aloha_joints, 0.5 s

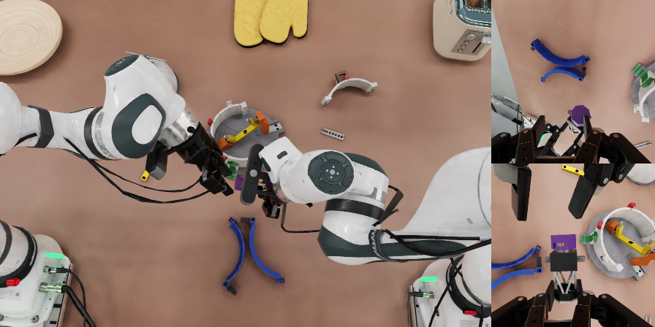R joints 12 -8 58 -152 -9 167 -3, 179 -55 161, 24 26 -93, 97 -13 21, 33. L joints -56 -7 -8 -144 -57 145 -120, 172 34 218, -28 -50 -82, 91 12 -39, 56. Camera -143 -27 1090, 38 3 -92, 6 -100 0
[-0.970, -0.114, -0.136, -2.518, -1.000, 2.522, -2.095, 0.63, 0.218, -0.145, 1.021, -2.658, -0.155, 2.907, -0.056, 0.37]

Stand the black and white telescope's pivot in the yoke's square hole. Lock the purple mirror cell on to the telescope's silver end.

[-0.961, -0.108, -0.145, -2.512, -1.000, 2.521, -2.095, 0.63, 0.138, 0.125, 1.029, -2.584, 0.505, 3.093, -0.498, 0.00]
